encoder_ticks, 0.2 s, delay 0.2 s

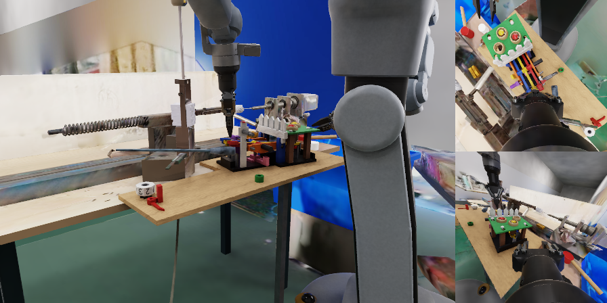R joints -97 22 -29 117 7 24 64, 191 -237 96, 90 16 -40, 26 -94 22, 44. L joints -23 -53 78 -109 8 9 64, 362 56 112, 0 -11 -99, -42 90 -10, 0. Camera -71 926 307, 44 -86 -25, -89 -45 0
942,2295,1719,3382,2131,2325,2772,44,1782,1441,2938,812,2135,2154,2780,0

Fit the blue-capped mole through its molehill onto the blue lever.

926,2400,1750,3377,2216,2345,2818,45,1782,1441,2938,812,2135,2154,2780,0
